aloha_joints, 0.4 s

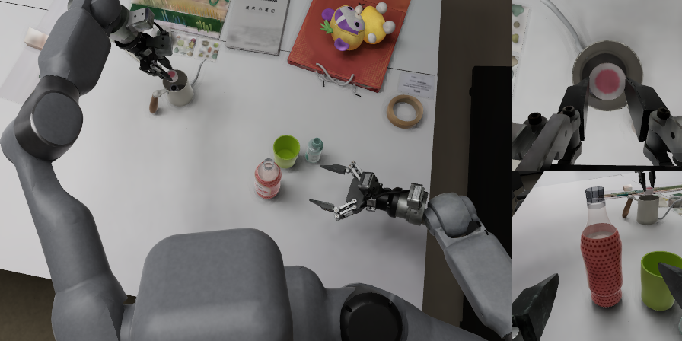R joints -135 27 81 121 56 9 -51, 303 -203 175, 39 87 -29, 91 -40 1, 87. L joints -44 -76 113 -38 -71 -4 73, 662 156 122, -2 -35 -93, -100 8 -1, 30. Camera 22 -45 1159, 31 -1 -95, -7 -100 -1
[-0.766, -1.330, 1.970, -0.658, -1.243, -0.067, 1.276, 0.34, -2.363, 0.478, 1.405, 2.113, 0.973, 0.161, -0.893, 0.99]

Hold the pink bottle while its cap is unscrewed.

[-0.679, -1.351, 1.928, -0.652, -1.194, -0.057, 1.206, 0.00, -2.363, 0.478, 1.405, 2.113, 0.973, 0.161, -0.893, 1.00]
